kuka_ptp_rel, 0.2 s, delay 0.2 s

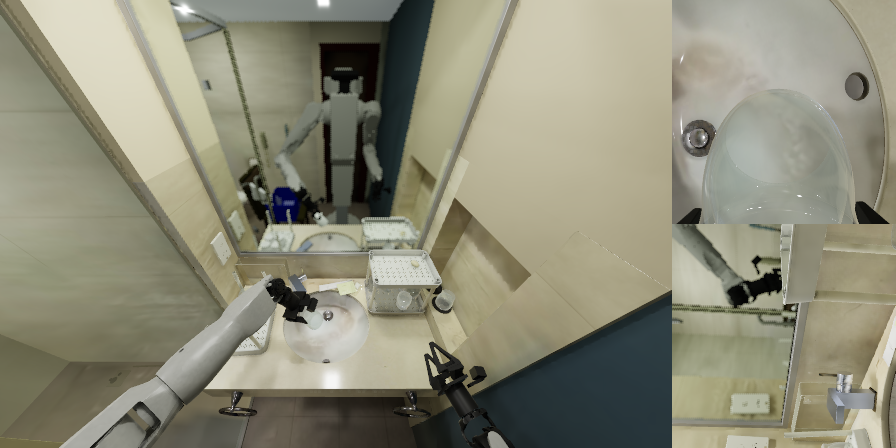R joints 40 -5 -8 112 -88 -22 17, 374 -234 297, 95 30 -4, -2 -7 -100, 89. L joints 20 41 -39 -86 -17 2 70, 532 183 223, -1 -48 -88, -96 26 -13, 60. Torso joints -47. Base. Camera 153 61 983, 79 1 -61, 0 -100 0

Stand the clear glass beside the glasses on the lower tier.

R: GRIP(90.0)
L: PTP_REL {A1 -1.25, A2 -1.89, A3 0.63, A4 -0.22, A5 2.75, A6 -2.11, A7 -1.05}
L: GRIP(46.7)
